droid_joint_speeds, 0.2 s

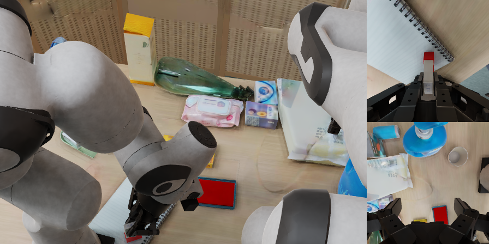R joints -1 -39 0 -154 0 113 44, 327 -254 309, -3 0 -100, -100 0 3, 85. L joints -14 -16 -51 -175 -20 132 -33, 80 123 64, -29 41 -86, -82 -58 0, 14. Camera -328 -112 1041, 59 16 -79, 27 -96 0

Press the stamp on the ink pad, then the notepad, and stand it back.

[0.00, 0.00, 0.00, 0.00, 0.00, 0.00, 0.00, 0.00, -0.16, -0.43, 0.14, 0.00, -0.15, -0.40, 0.25, 1.00]
